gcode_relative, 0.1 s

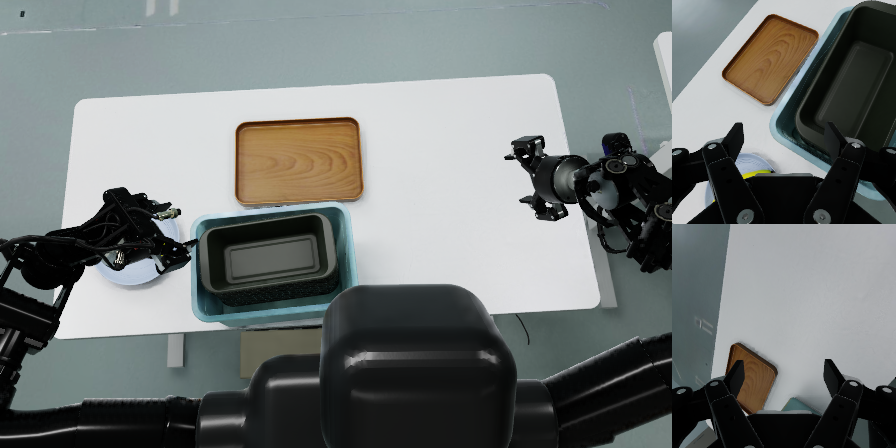R 400 -296 294, 42 19 -88, -83 -31 -47, 80. L 350 307 282, 45 -44 -78, -82 -56 -16, 79. Camera 6 41 1227, 33 -1 -94, -5 -100 -1

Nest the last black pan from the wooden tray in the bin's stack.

T1 G91 G1 X0.0 Y0.0 Z0.0 A0.0 B0.0 C0.0 S79.9
T2 G91 G1 X-0.2 Y0.0 Z-0.5 A0.0 B0.0 C0.0 S80.4
